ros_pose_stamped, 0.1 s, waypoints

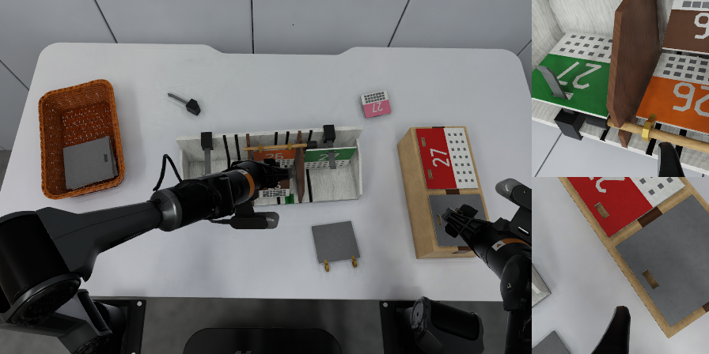R 155 -366 245, 52 -23 -83, -53 -84 -10, 73. L 292 -3 167, 51 -40 -76, 10 91 -41, 41. Camera -5 3 877, 37 -1 -93, 0 -100 1
right_pose: {position: {x: 0.1545, y: -0.3661, z: 0.2447}, orientation: {x: 0.913, y: -0.281, z: 0.293, w: 0.034}}
right_gripper: {position: 0.0728}
left_pose: {position: {x: 0.2922, y: -0.0029, z: 0.1668}, orientation: {x: -0.011, y: 0.938, z: -0.216, w: 0.270}}
left_gripper: {position: 0.0406}

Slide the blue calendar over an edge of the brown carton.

right_pose: {position: {x: 0.1674, y: -0.3868, z: 0.2331}, orientation: {x: 0.901, y: -0.361, z: 0.241, w: 0.034}}
right_gripper: {position: 0.0680}
left_pose: {position: {x: 0.2672, y: -0.0609, z: 0.1497}, orientation: {x: 0.000, y: 0.922, z: -0.313, w: 0.228}}
left_gripper: {position: 0.0416}
